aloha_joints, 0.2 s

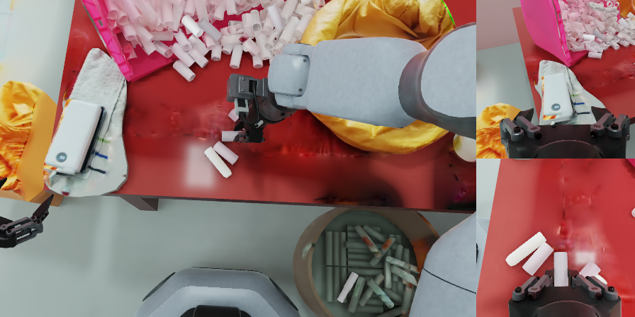R joints 46 78 -123 86 81 -7 -29, 466 -32 18, -2 34 -94, 100 6 0, 21. L joints 120 -70 -70 -137 -26 29 27, 306 329 146, 79 -21 -57, -27 -96 -3, 90. Camera 176 -51 907, 26 1 -97, 5 -100 0
[2.100, -1.223, -1.228, -2.390, -0.447, 0.510, 0.476, 1.00, 0.801, 1.369, -2.144, 1.500, 1.407, -0.114, -0.509, 0.23]

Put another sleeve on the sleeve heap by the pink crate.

[2.100, -1.223, -1.228, -2.390, -0.447, 0.510, 0.476, 1.00, 0.802, 1.362, -2.133, 1.502, 1.403, -0.117, -0.510, 0.00]
